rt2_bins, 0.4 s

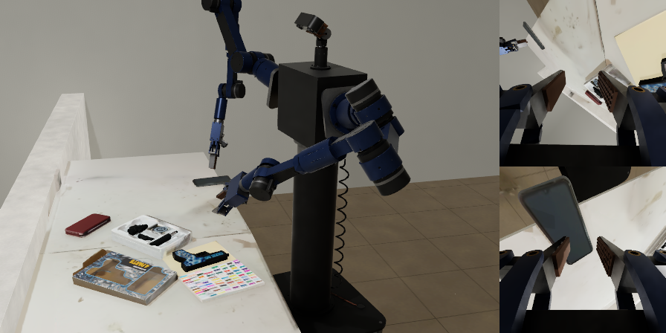R 206 -455 77, 28 34 -90, 41 80 43, 38. L 360 87 148, 22 -76 -61, 48 63 -61, 45. Base. Head -8 55. Camera 853 1593 853, -35 -87 -34, -93 37 0

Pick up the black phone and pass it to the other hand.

0 82 126 129 170 131 75 90 129 79 126 68 162 181 102 128 128 128 128 128
